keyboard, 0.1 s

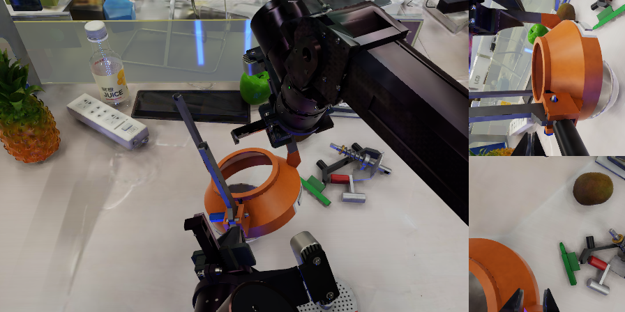R 76 415 401, -3 89 46, 93 -13 33, 14. L 1 406 226, 11 34 94, 33 87 -35, 0. Camera 604, 0 76 65, 100 0 0

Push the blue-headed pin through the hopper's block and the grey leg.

R> x14
